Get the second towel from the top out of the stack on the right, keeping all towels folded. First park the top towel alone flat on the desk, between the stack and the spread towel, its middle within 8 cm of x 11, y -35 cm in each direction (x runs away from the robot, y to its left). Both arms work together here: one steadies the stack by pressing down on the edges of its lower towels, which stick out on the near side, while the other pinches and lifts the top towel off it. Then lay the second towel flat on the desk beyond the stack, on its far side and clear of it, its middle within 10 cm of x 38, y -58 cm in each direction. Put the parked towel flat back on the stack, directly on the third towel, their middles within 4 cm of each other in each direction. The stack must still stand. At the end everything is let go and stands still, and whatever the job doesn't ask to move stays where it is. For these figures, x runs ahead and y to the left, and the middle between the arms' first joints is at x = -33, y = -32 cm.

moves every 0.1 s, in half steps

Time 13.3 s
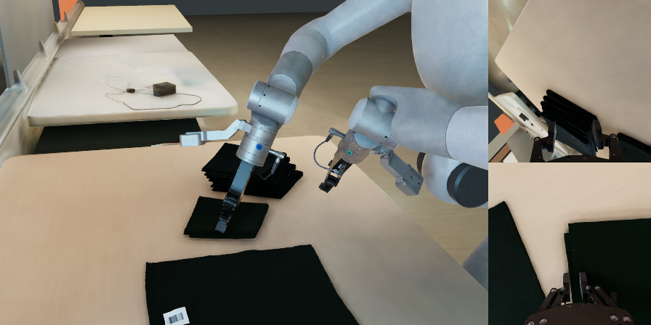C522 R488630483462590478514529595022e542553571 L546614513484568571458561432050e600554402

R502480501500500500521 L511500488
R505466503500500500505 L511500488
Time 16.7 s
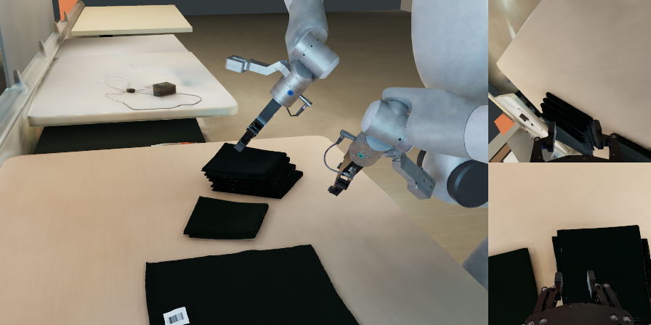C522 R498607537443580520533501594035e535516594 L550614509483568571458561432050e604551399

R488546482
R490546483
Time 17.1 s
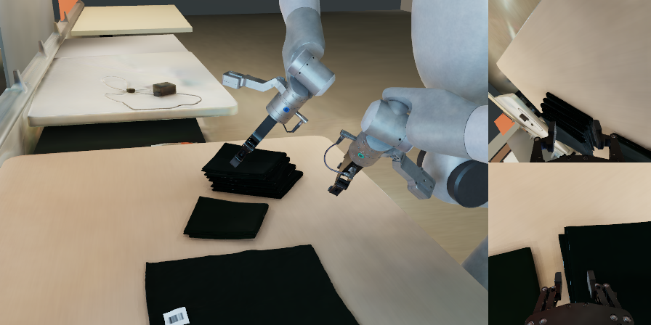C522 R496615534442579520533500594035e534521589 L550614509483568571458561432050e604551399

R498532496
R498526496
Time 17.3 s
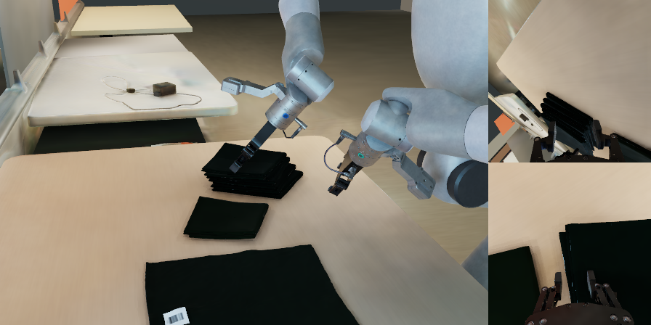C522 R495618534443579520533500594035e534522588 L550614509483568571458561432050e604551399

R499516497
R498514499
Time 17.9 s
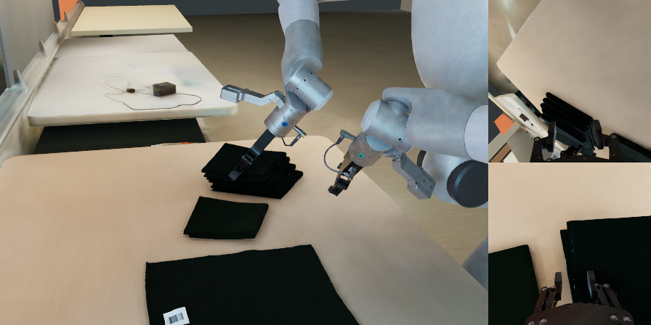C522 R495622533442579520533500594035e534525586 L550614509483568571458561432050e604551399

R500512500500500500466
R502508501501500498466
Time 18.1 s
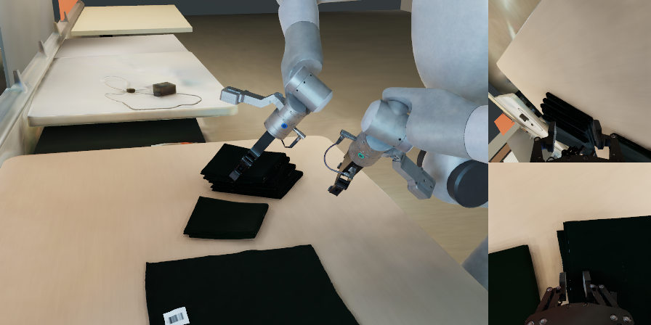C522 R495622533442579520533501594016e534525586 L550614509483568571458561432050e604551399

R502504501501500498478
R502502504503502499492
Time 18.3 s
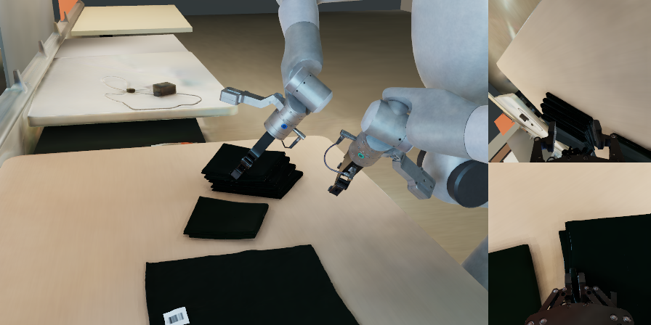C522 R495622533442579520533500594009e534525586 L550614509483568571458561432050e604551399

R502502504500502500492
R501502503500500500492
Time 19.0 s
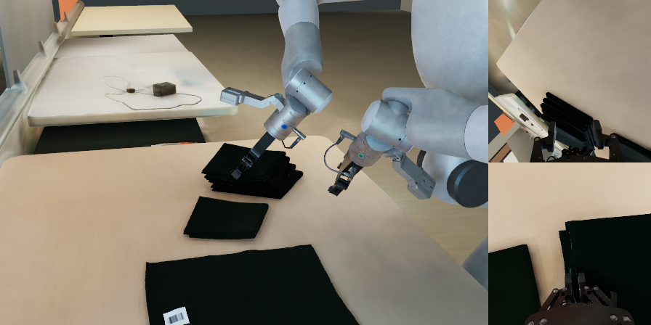C522 R495622533443579521533499594009e534525586 L550614509483568571458561432050e604551399

R484432501500498500492
R455414505497492501492
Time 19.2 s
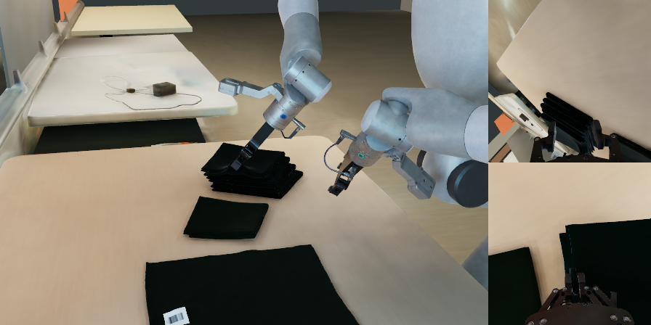C522 R494616534444580520531498595009e534521589 L550614509483568571458561432050e604551399

R438416513497490501492
R427436525498492503492
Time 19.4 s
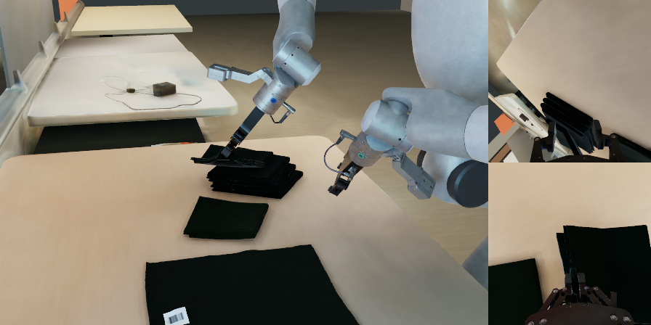C522 R488609535443580517527499596009e535517593 L550614509483568571458561432050e604551399

R427458525498492503492e519492543
R433472529499494502492e518504537
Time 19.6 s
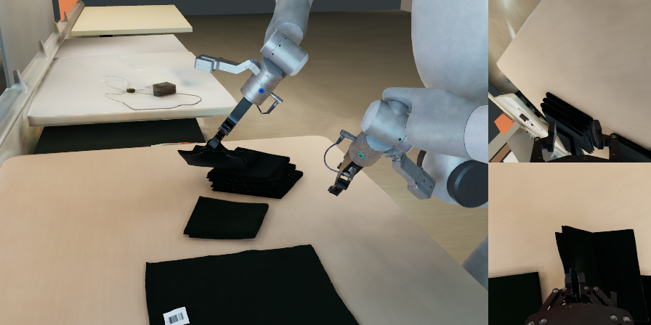C522 R481605538442580515524499597009e537515597 L550614509483568571458561432050e604551399

R435486530499494502492
R432494531499492502492
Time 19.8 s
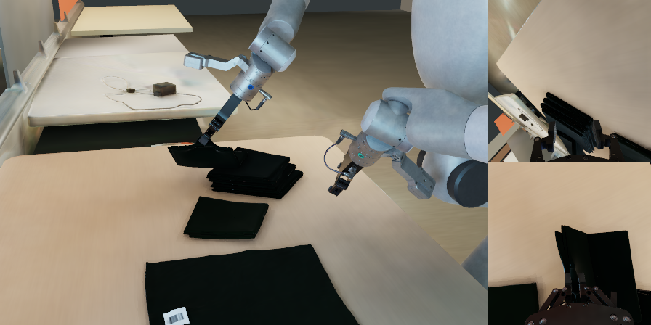C522 R476605540442580513521499598009e538516599 L550614509483568571458561432050e604551399

R429494531499492502492
R426494522501492503492e508518510
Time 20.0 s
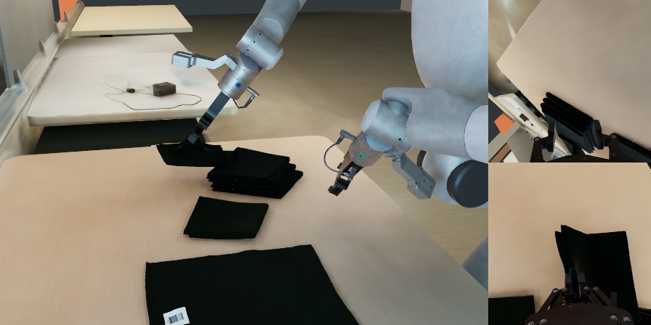C522 R467604543441580511517499599009e539516600 L550614509483568571458561432050e604551399

R423496510501490503492e502526501
R432504504497492501492
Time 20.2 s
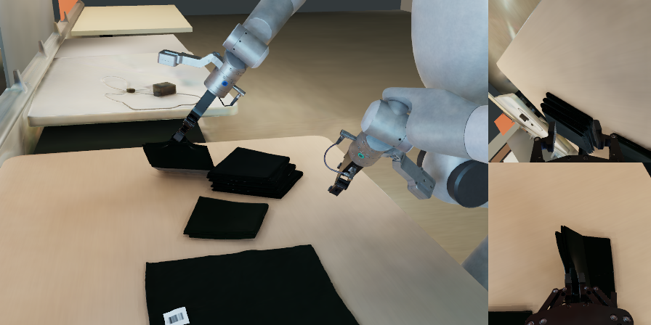C522 R460604544441580508513499599009e539518600 L550614509483568571458561432050e604551399

R436514494499492502492
R433520480499490502492
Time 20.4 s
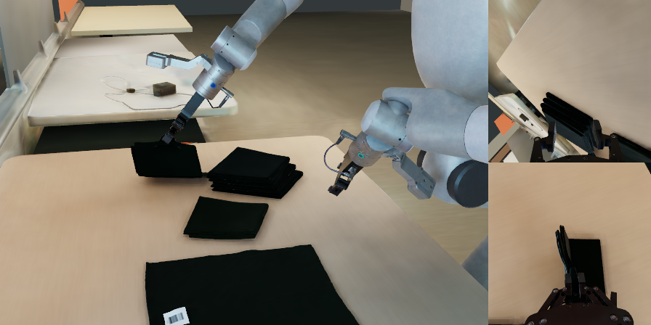C522 R453606543440580506510500600009e537520597 L550614509483568571458561432050e604551399

R438526474500490500492e485538458
R448534469e487546452
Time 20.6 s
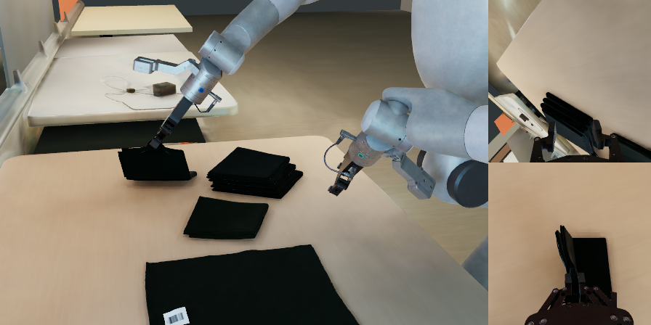C522 R448607542439579505507499600009e536522594 L550614509483568571458561432050e604551399

R462550459
R469548457498496499492
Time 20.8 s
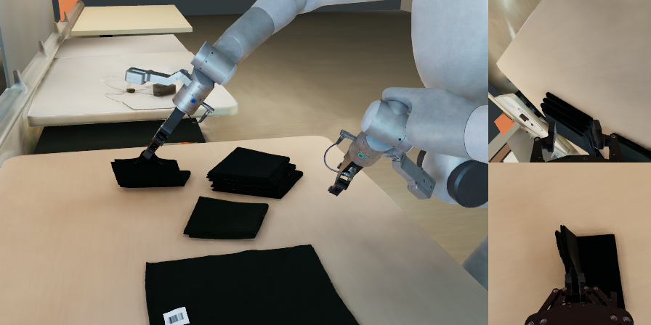C522 R443614538440580504506500600009e534527587 L550614509483568571458561432050e604551399

R475544456
R483542461
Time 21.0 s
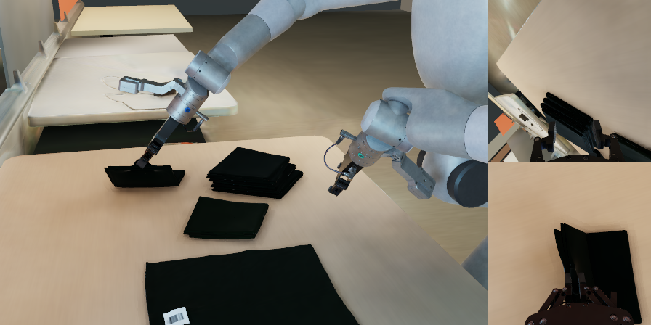C522 R441618534440580503506500600009e534530581 L550614509483568571458561432050e604551399

R492540463
R493528471
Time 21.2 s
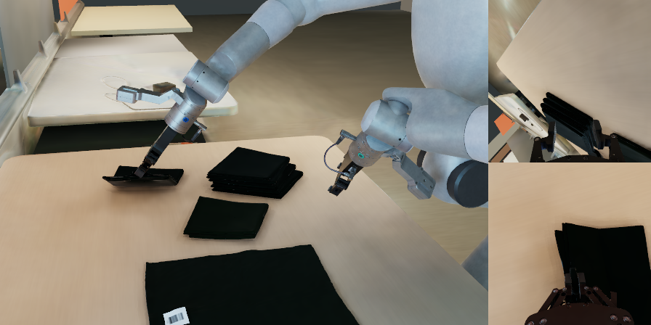C522 R440621532440580503506500600009e533532578 L550614509483568571458561432050e604551399

R496524478e503526471
R496520481e504524476
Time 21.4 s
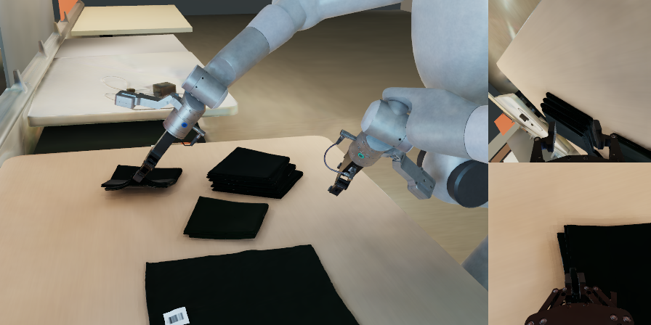C522 R439624530440580504505499600009e534535574 L550614509483568571458561432050e604551399

R501520484
R499514484
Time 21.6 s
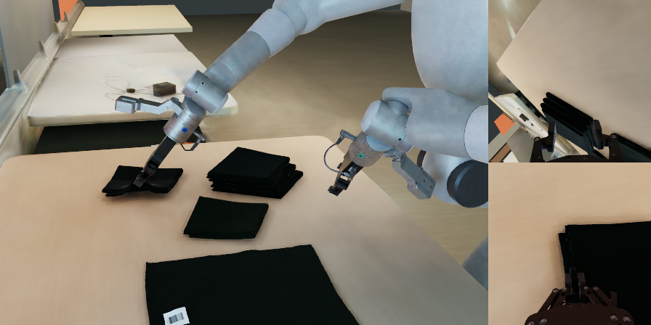C522 R439626529440580504506500600009e534536573 L550614509483568571458561432050e604551399

R497510486
R497510486
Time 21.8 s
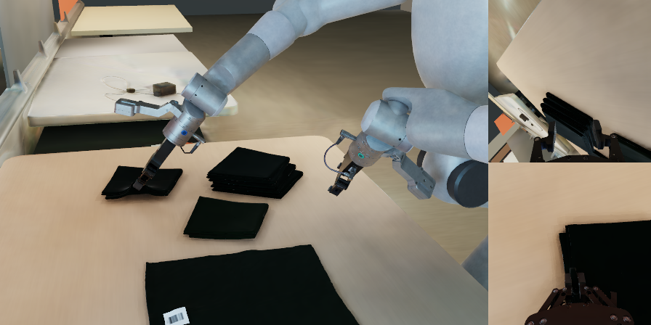C522 R439627528440580504506500600009e534537571 L550614509483568571458561432050e604551399

R499510487
R499510487
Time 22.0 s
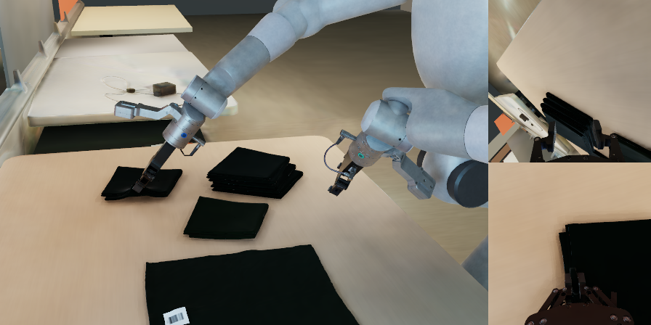C522 R439628527440580504506500600009e534538570 L550614509483568571458561432050e604551399

R497506491
R497502493
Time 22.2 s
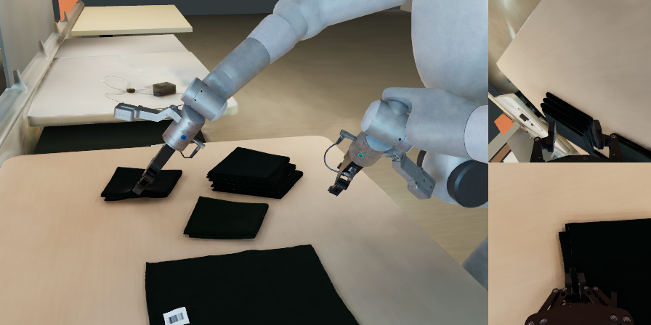C522 R439629526440580503506500600009e534538569 L550614509483568571458561432050e604551399

R498498496
R499498497
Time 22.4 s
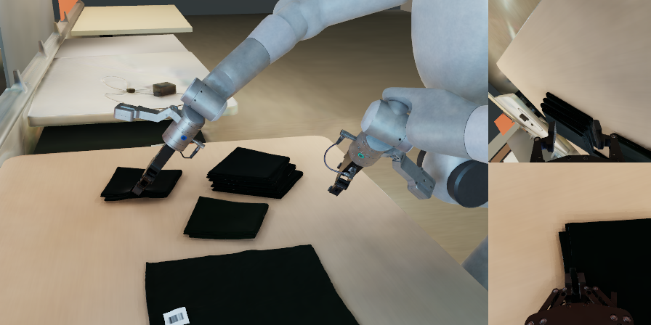C522 R439629526440580503505500600009e534538568 L550614509483568571458561432050e604551399

R499498497
R498498496
R499498497
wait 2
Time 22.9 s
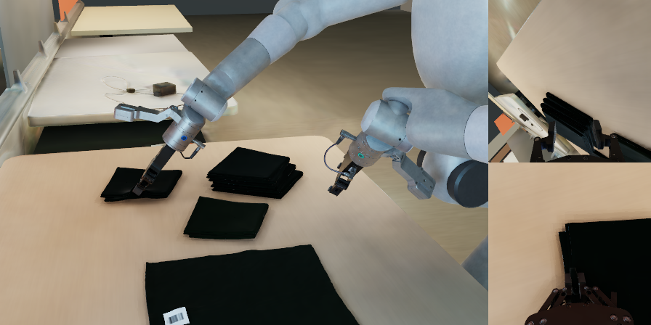C522 R439629526440580503505500600009e534538568 L550614509483568571458561432050e604551399

hold
hold
R499496502500500500527
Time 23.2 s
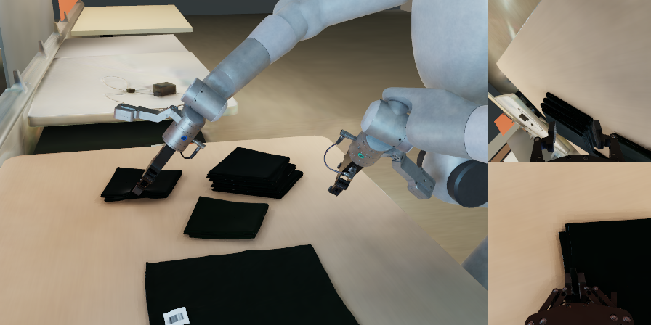C522 R439629526440580503505500600011e534538569 L550614509483568571458561432050e604551399

R499492502500500500527
R502480501500500500521
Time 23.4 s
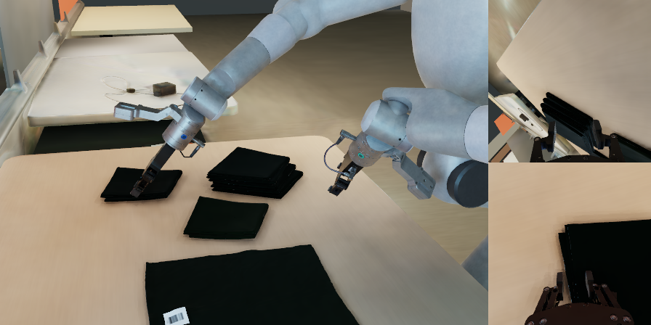C522 R439628526440580503505500600032e534538569 L550614509483568571458561432050e604551399

R506468499500500500506
R534446490497502498500
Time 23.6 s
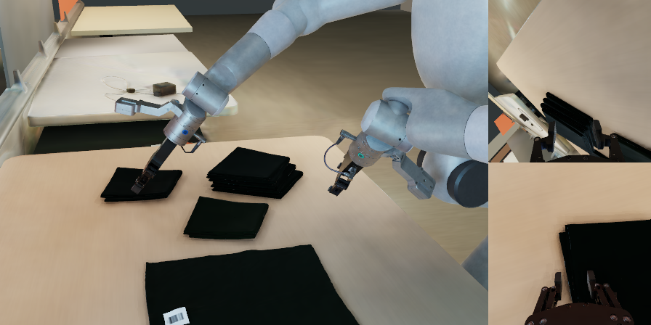C522 R441625526440580504506499600035e534536572 L550614509483568571458561432050e604551399

R560428481495504497500
R566442478493504495500
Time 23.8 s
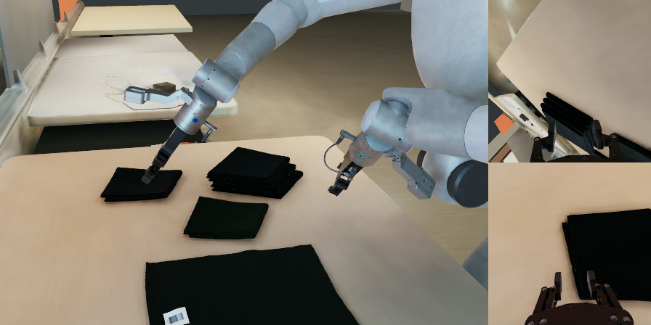C522 R446619524441581504507500600035e533533577 L550614509483568571458561432050e604551399

R564464481493502495500
R566476482496502495500e513510538
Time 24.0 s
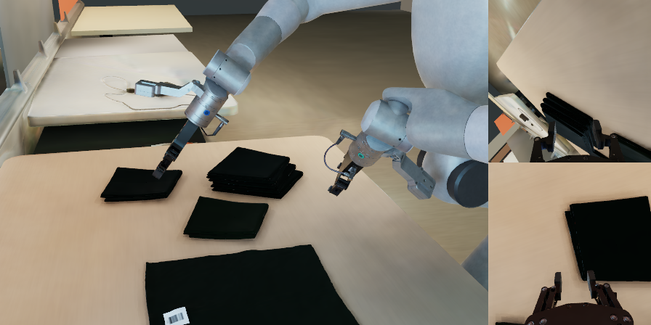C522 R454614522443582503508502600035e534532582 L550614509483568571458561432050e604551399

R540486489e510516521
R546502486495502494500
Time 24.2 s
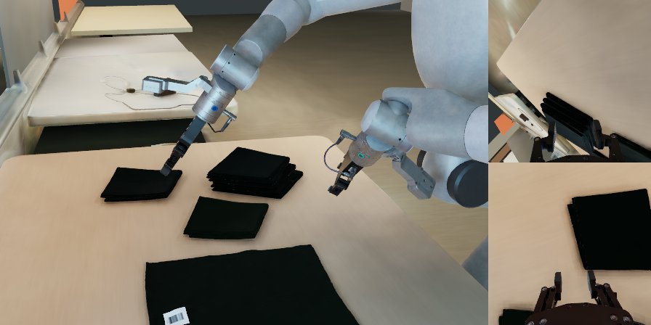C522 R459613520444583502509503600035e535533584 L550614509483568571458561432050e604551399

R561506486495504494500
R571504479495502494500
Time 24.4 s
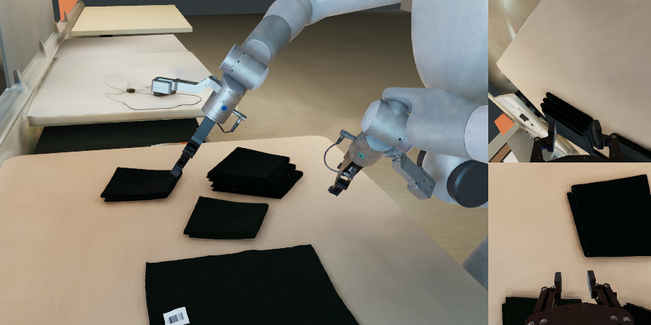C522 R463613519445583502511505599035e536534586 L550614509483568571458561432050e604551399

R549504485
R549504485498502496500
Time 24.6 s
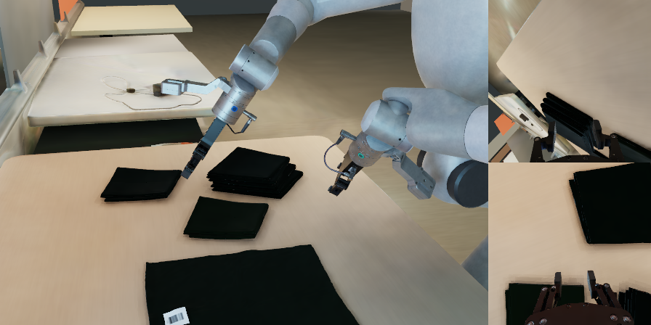C522 R470613517446584501511506599035e536534587 L550614509483568571458561432050e604551399

R562504485496504495500
R571508479495502494500
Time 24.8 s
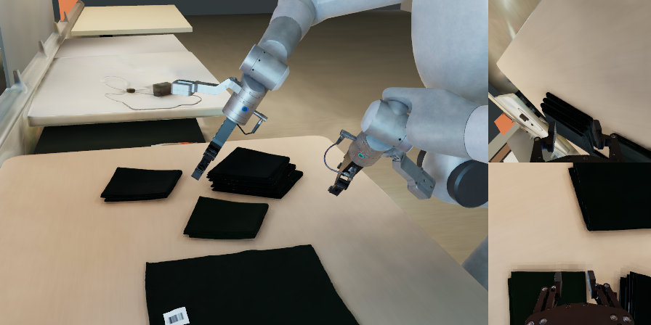C522 R476614515447585501513507599035e537535587 L550614509483568571458561432050e604551399

R548506487496502495500
R540506489
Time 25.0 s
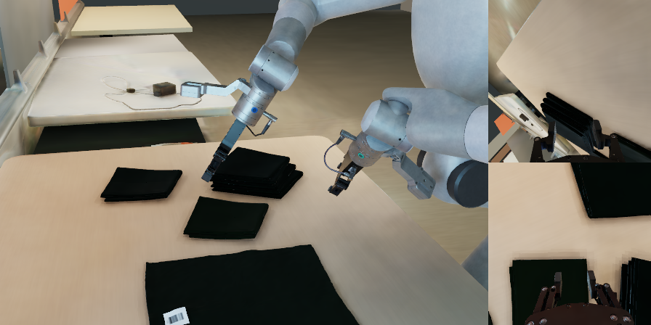C522 R481614514449586500514508599035e537536588 L550614509483568571458561432050e604551399

R538506490497502498500
R537506489
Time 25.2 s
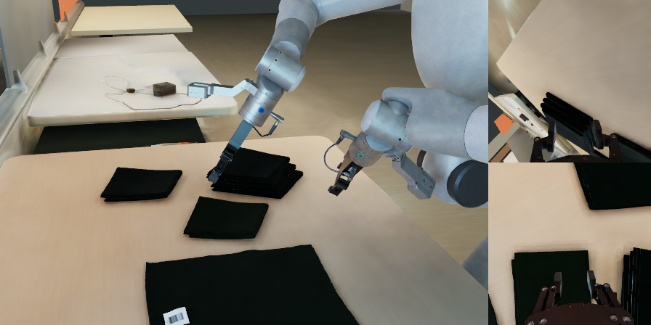C522 R484614513449586500514509599035e537536588 L550614509483568571458561432050e604551399

R531506494499500497500
R523506494
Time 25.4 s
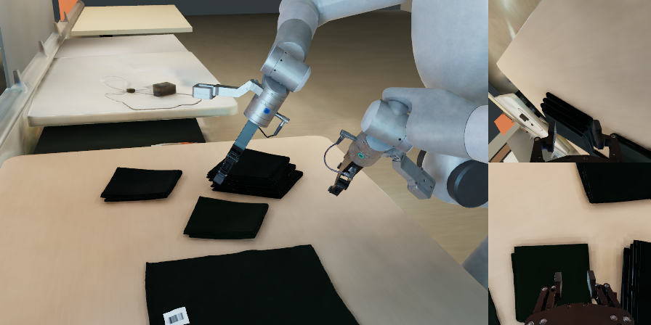C522 R487615512450586499514509599035e538537588 L550614509483568571458561432050e604551399

R521506495499500497500
R518504495
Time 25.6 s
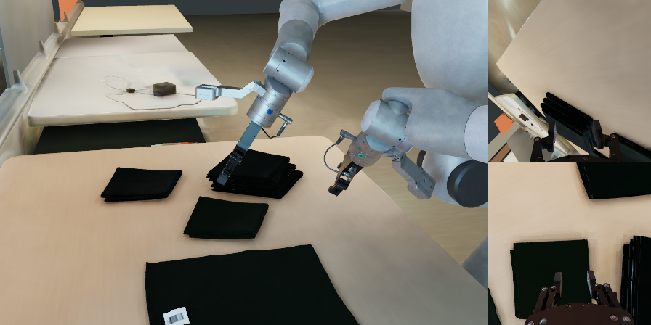C522 R489615512450587500515509599035e538537588 L550614509483568571458561432050e604551399

R517504493498500499500
R517504493e495490497
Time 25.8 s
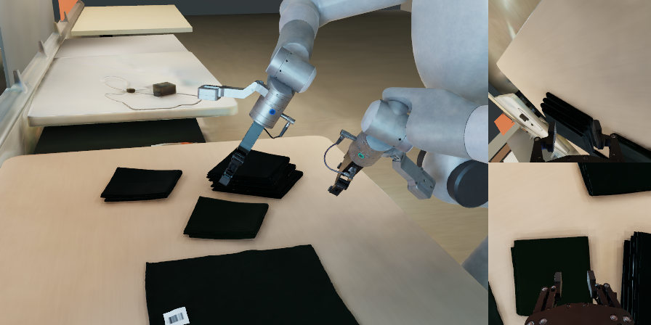C522 R490616512450587499515510598035e538537588 L550614509483568571458561432050e604551399

R518504495499500497500e493486495
R509498494
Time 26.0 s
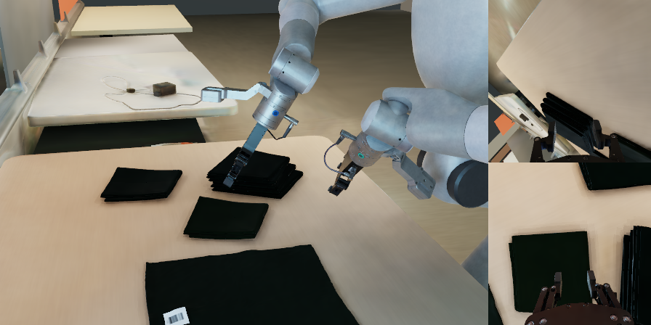C522 R492616512451587499515509598035e537536588 L550614509483568571458561432050e604551399

R503498495
R502500497
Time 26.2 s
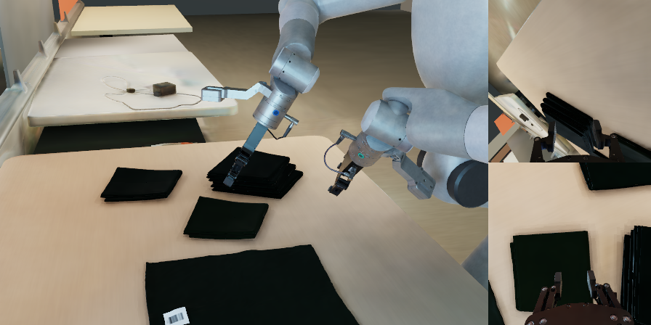C522 R492616511451587499515510598035e537536588 L550614509483568571458561432050e604551399

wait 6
R506524509
R510544517
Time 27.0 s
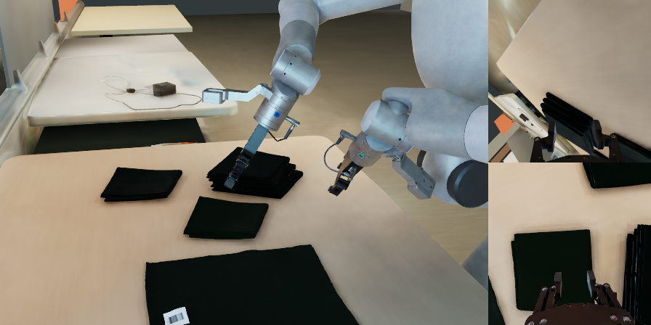C522 R493618511451587498514510598035e538537588 L550614509483568571458561432050e604551399

R510546524
R505538518
